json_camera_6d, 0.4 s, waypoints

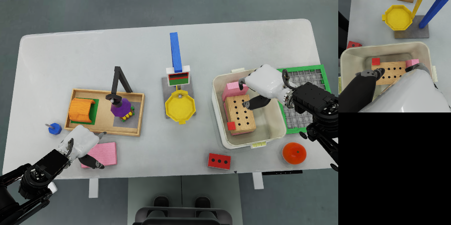R 221 -47 773, -35 25 90, -7 -97 25, 38, tips 30 96 226, 41 153 226, 11 109 168, -6 123 161, -22 138 155. L -245 126 875, 16 32 93, 2 -95 32, 91, tips -66 62 229, -74 177 215, -16 105 170, 1 120 164, 17 134 159. Camera 869, -5 -29 -96
{"right": {"position": [0.221, -0.047, 0.773], "rotation": [-0.936, -0.023, -0.352, -0.069, -0.967, 0.246], "gripper": 0.038, "thumb": [0.030, 0.096, 0.226], "index": [0.041, 0.153, 0.226], "middle": [0.011, 0.109, 0.168], "ring": [-0.006, 0.123, 0.161], "little": [-0.022, 0.138, 0.155]}, "left": {"position": [-0.245, 0.126, 0.875], "rotation": [-0.988, 0.031, 0.153, 0.020, -0.947, 0.320], "gripper": 0.091, "thumb": [-0.066, 0.062, 0.229], "index": [-0.074, 0.177, 0.215], "middle": [-0.016, 0.105, 0.170], "ring": [0.001, 0.120, 0.164], "little": [0.017, 0.134, 0.159]}}

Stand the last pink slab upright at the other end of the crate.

{"right": {"position": [0.221, -0.047, 0.773], "rotation": [-0.937, -0.023, -0.349, -0.066, -0.968, 0.243], "gripper": 0.042, "thumb": [0.029, 0.097, 0.225], "index": [0.041, 0.153, 0.226], "middle": [0.011, 0.109, 0.168], "ring": [-0.006, 0.123, 0.161], "little": [-0.022, 0.138, 0.155]}, "left": {"position": [-0.271, 0.142, 0.890], "rotation": [-0.998, 0.055, 0.036, -0.041, -0.951, 0.306], "gripper": 0.094, "thumb": [-0.065, 0.063, 0.229], "index": [-0.073, 0.177, 0.216], "middle": [-0.016, 0.105, 0.170], "ring": [0.001, 0.120, 0.164], "little": [0.017, 0.134, 0.159]}}
